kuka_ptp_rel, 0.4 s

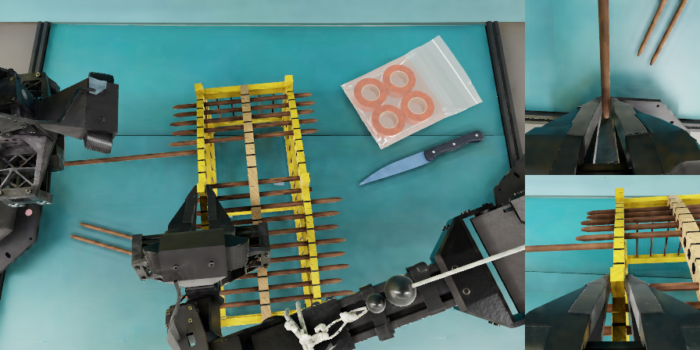R joints 22 49 -38 -69 99 107, -4 84 190, 94 12 -31, 11 -99 -5, 9. L joints 15 -29 43 -2 77 10, 43 276 174, -3 1 -100, -99 -10 3, 4. Camera -135 6 694, 29 1 -96, 0 -100 -1

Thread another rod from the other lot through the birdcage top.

R: PTP_REL {A1 -0.03, A2 0.26, A3 -0.51, A4 0.03, A5 0.32, A6 -0.14}
R: GRIP(0.0)
L: PTP_REL {A1 -0.43, A2 1.16, A3 -0.77, A4 -0.02, A5 -0.40, A6 -0.44}
L: GRIP(0.0)
